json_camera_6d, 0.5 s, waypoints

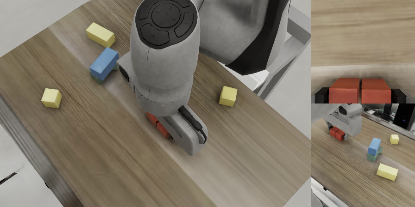R 12 31 583, 0 45 89, -62 -70 35, 71. Camera 558, -1 -44 -90
{"arm": {"position": [0.012, 0.031, 0.583], "rotation": [-0.784, 0.556, -0.276, -0.621, -0.701, 0.351], "gripper": 0.071}}

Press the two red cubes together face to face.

{"arm": {"position": [0.012, 0.032, 0.584], "rotation": [-0.782, 0.561, -0.274, -0.624, -0.696, 0.356], "gripper": 0.053}}
